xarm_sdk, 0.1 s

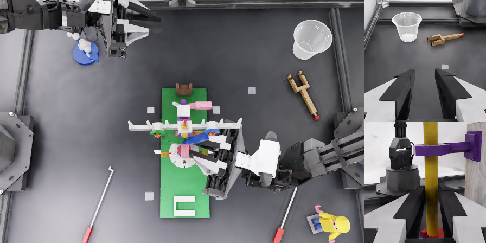R -20 -9 178, 26 93 28, 96 -26 -2, 12. L 229 54 211, 0 -98 -21, -100 -1 1, 21. Camera -156 -7 800, 29 1 -96, -1 -100 -1
right.set_servo_cartesian([-19.9, -8.8, 178.2, -3.2, -74.0, -102.1])
right.set_gripper_position(174)
left.set_servo_cartesian([229.2, 53.7, 211.1, 177.8, -78.1, -87.4])
left.set_gripper_position(291)

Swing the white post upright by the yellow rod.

right.set_servo_cartesian([-18.5, -8.0, 172.1, -2.0, -74.9, -103.7])
right.set_gripper_position(188)
left.set_gripper_position(306)
